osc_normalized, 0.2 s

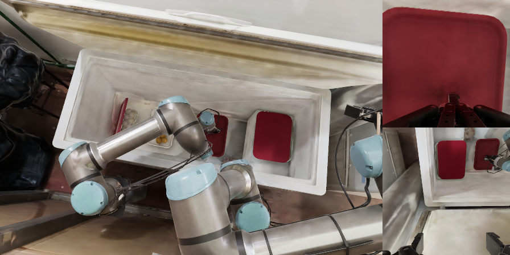R 360 -533 1048, 47 -2 -88, 6 100 0, 87. L 430 -156 133, -6 -17 -98, -2 -99 17, 0. Camera 98 -61 1748, 21 3 -98, 12 -99 0

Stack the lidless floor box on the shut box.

[0.000, 0.000, 0.000, 0.000, 0.000, 0.000, -0.99, -0.004, 0.088, 0.085, -0.009, 0.000, -0.003, 0.31]
